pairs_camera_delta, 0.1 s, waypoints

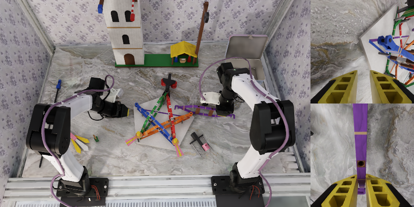R 286 33 985, 3 51 86, 20 -84 50, 10. L -136 47 1022, 65 27 71, 75 -10 -65, 17. Camera 953, -2 -49 -87

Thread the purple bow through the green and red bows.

R: position x=-6 y=-2 z=+1 rotation rx=+0.3 ry=-0.1 rz=-0.3 grip=-10 | L: position x=+0 y=+0 z=+0 rotation rx=-0.3 ry=-0.4 rz=-0.1 grip=+1
